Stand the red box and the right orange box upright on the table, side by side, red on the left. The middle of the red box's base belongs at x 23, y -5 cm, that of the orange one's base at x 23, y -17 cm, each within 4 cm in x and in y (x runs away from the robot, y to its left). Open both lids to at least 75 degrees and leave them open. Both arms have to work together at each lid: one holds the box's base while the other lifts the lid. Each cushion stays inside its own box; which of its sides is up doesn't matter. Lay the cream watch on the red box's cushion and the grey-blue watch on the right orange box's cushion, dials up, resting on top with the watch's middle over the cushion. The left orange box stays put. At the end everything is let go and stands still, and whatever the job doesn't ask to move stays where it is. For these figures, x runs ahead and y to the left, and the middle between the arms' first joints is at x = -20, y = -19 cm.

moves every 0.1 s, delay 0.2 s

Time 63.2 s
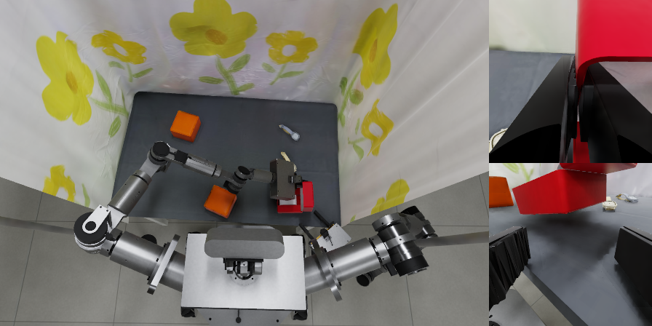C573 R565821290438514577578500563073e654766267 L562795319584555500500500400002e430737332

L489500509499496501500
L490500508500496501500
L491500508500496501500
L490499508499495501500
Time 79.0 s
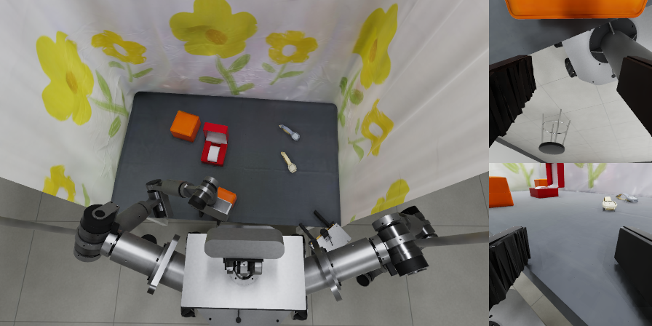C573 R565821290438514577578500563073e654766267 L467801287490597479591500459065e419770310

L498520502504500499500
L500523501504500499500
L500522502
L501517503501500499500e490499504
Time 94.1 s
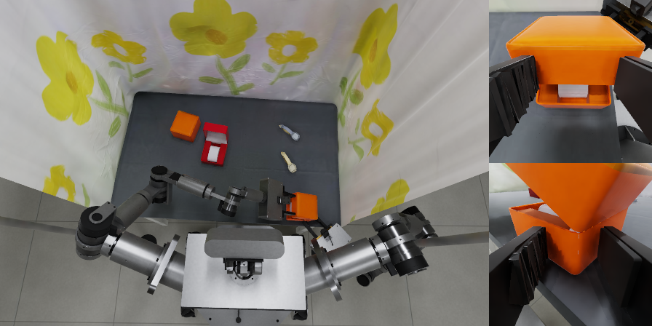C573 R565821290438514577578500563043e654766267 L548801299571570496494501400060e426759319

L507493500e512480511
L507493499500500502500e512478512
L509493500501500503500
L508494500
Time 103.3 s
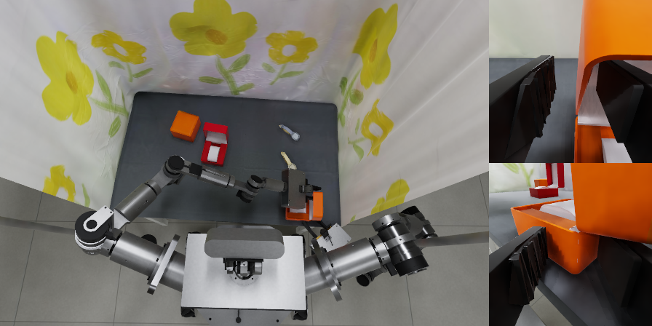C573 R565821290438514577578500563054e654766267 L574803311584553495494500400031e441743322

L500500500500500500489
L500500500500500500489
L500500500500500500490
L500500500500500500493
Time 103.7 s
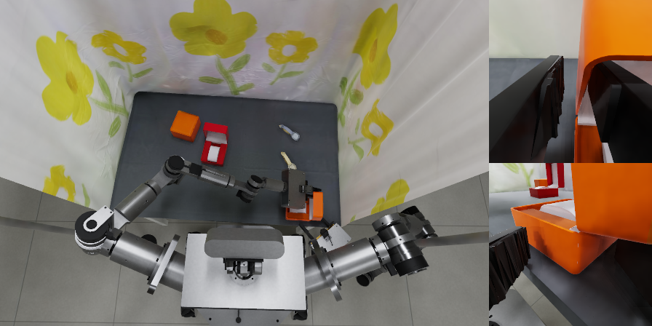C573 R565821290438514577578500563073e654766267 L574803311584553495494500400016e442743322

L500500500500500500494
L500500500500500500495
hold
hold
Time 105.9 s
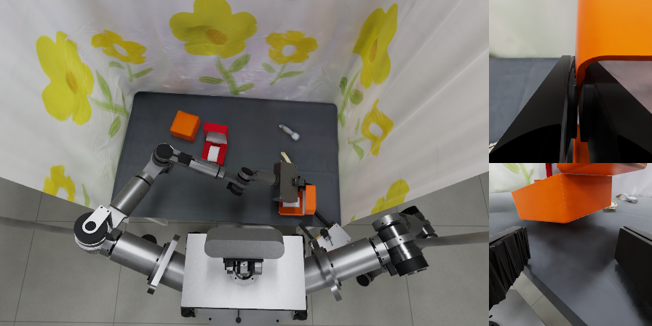C573 R565821290438514577578500563073e654766267 L565795316584554495494501400002e433737330

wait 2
L498500502500499500500
L495500504499497500500
L490500509499494501500
L486499514499492501500
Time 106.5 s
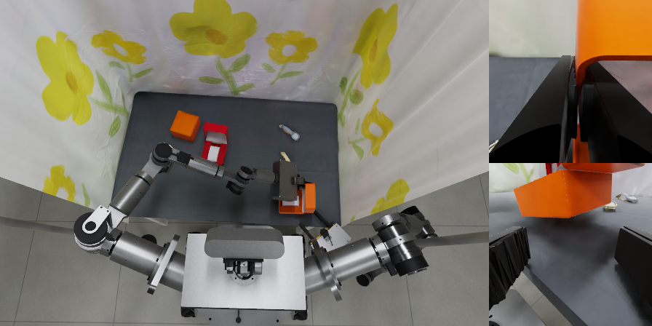C573 R565821290438514577578500563073e654766267 L565794317584554496496500400002e432737331

L481499520499490502500
L477500524499487503500
L472499528498484503500
L468498531498482503500
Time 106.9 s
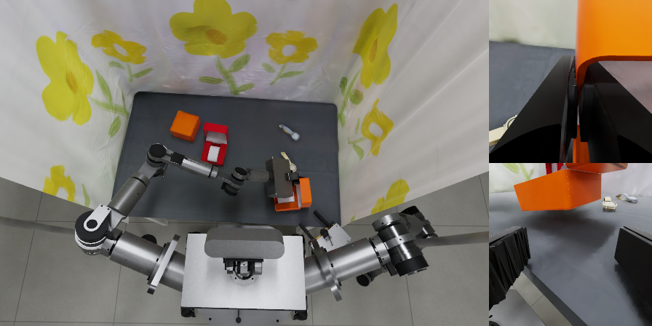C573 R565821290438514577578500563073e654766267 L557794326582557510512500401002e425742331

L467499531498482503500
L467500531498482503500
L467500531499482504500
L466499531499482504500
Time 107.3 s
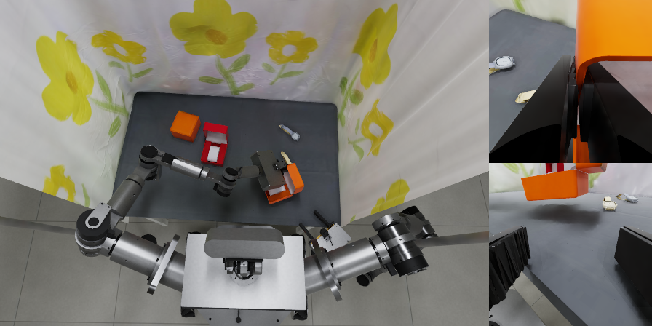C573 R565821290438514577578500563073e654766267 L543794340573561530539498408002e418746332

L467500528499483502500
L469501525499483501500
L468502524499482500500
L468502524500481500500
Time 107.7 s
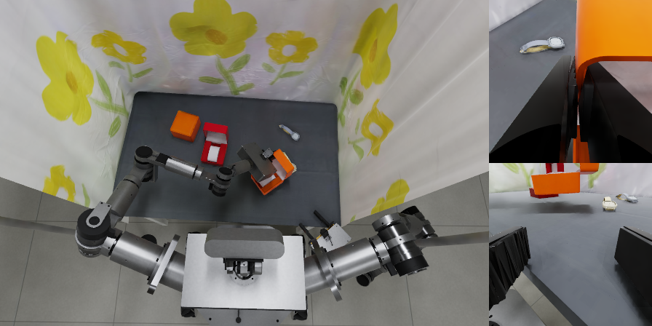C573 R565821290438514577578500563073e654766267 L530794351561565546560500420002e414747332

L469503523500481500500
L469503522500482500500
L467503522500482500500
L467503523500482500500
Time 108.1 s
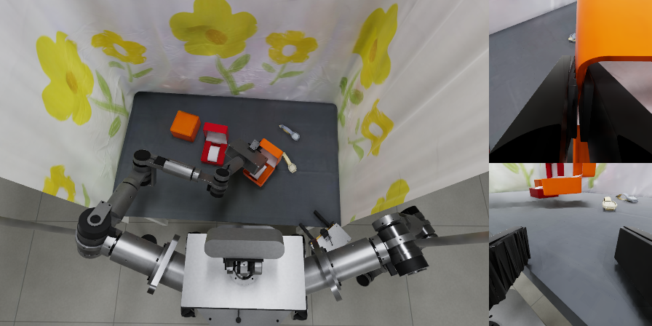C573 R565821290438514577578500563073e654766267 L515795362545565561581500441002e412751330

L468504522500482500500
L468503522500482499500
L474503517500484500500
L479504514500486500500
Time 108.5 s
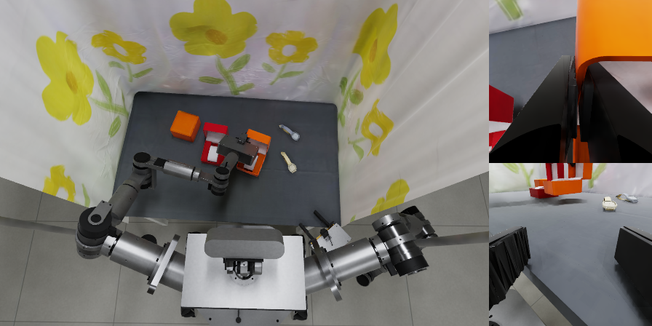C573 R565821290438514577578500563073e654766267 L501796373527565571594500466002e411753328

L485509511500492500500
L490513509
L494511505
L496508503
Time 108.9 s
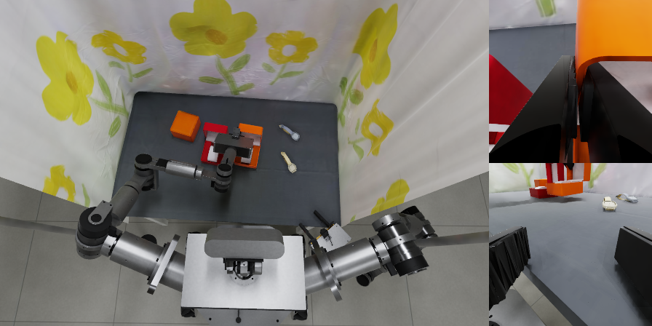C573 R565821290438514577578500563073e654766267 L494798379515564575598499481002e412754327

L499503501
hold
hold
hold
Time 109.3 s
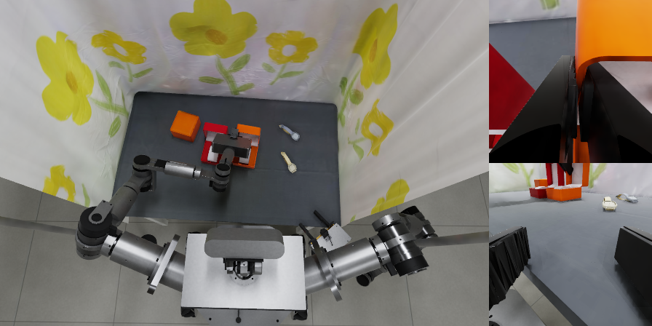C573 R565821290438514577578500563073e654766267 L492802379515565575598500481002e410755327

L500502500
L500502500
L500502500
L500503500
L500503500
L500502500
L500502500
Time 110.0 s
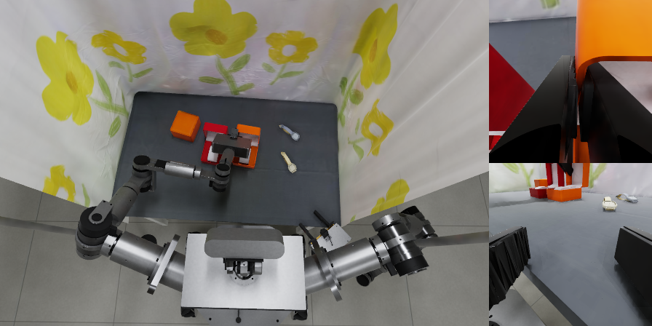C573 R565821290438514577578500563073e654766267 L492803380515565575598499481002e410756327

L500502500
L500502500
hold
L500502500
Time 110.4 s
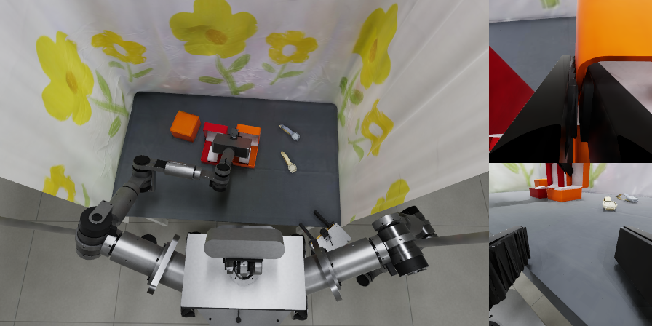C573 R565821290438514577578500563073e654766267 L492803380515564575598500481002e410756327

L500503500
L499502500
hold
hold
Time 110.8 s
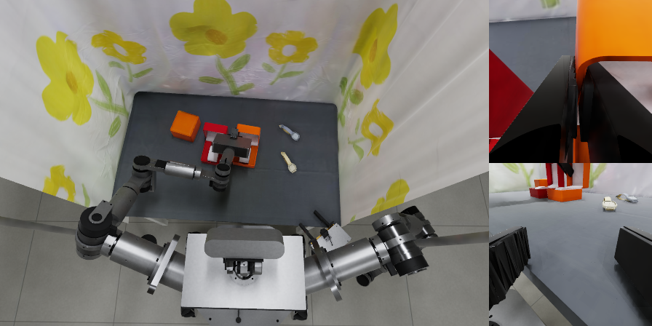C573 R565821290438514577578500563073e654766267 L492804380515564575598499481002e410756326

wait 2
L500498500
L500495501500499500500
L498494503500494500500
L495495505500489500500
L497496505500489499500
L498497504500491499500
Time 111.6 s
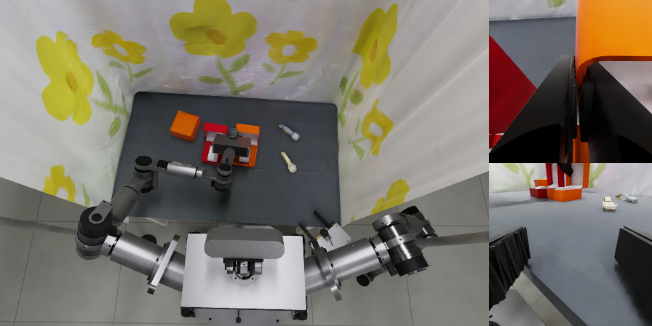C573 R565821290438514577578500563073e654766267 L491803381509565576599500488002e413756326

L498499503500492500500
L498499503500492500500
L499499502500496500500
L499500502500496500500
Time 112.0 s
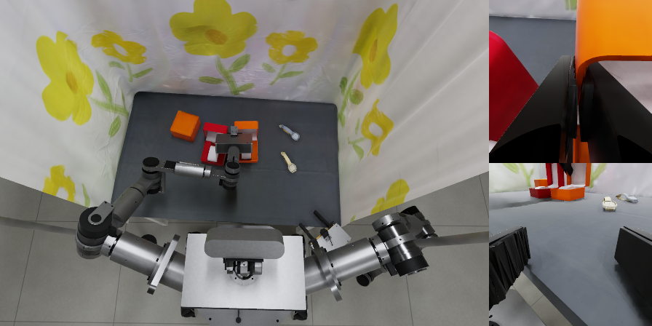C573 R565821290438514577578500563073e654766267 L489802383497565576600500504002e420755325

L498501503500493500500
L498500502500493500500
L498500502500494500500e509492503
L499500502500495500500e509491504
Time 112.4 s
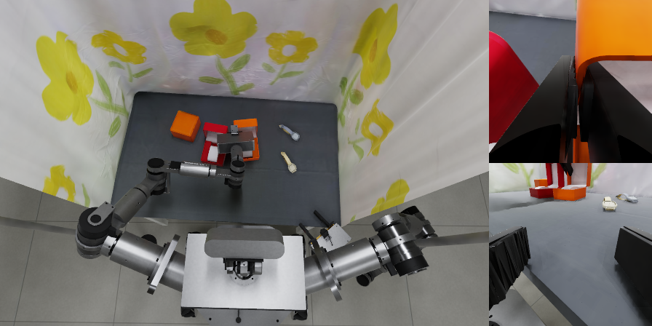C573 R565821290438514577578500563073e654766267 L488802384492565576599500511002e423755324

L499499502501496500500
L499501501
L500502500500498500500
L499502500500497500500
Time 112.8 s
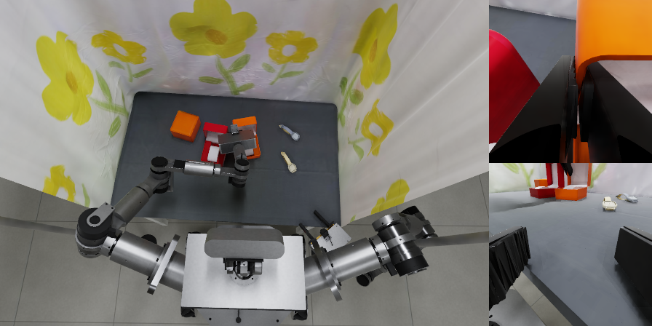C573 R565821290438514577578500563073e654766267 L488803384487565575598499518002e427752324

Le505493503
L500501501e502492505
L501501501
L500502500
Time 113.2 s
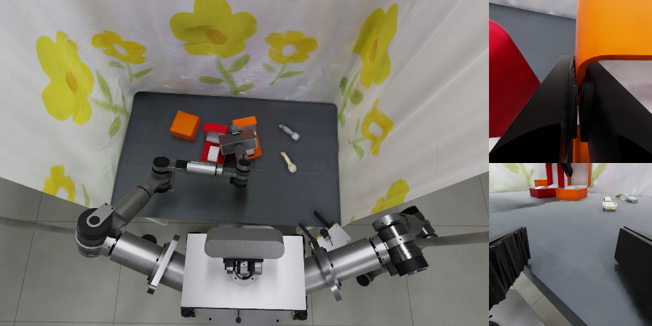C573 R565821290438514577578500563073e654766267 L488803384485564575598499521002e428751324

L500502500
L500502500
hold
Le502495503
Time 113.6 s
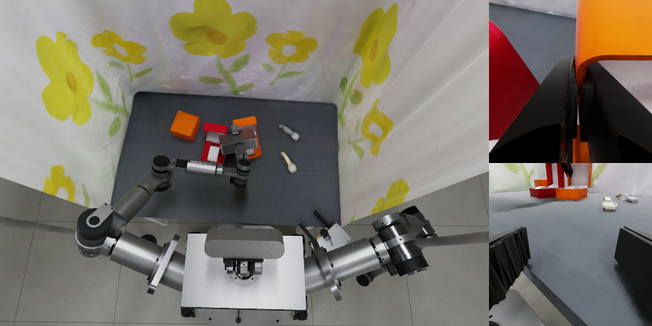C573 R565821290438514577578500563073e654766267 L488804384485564575598499520002e429751325

Le502495503
hold
hold
hold
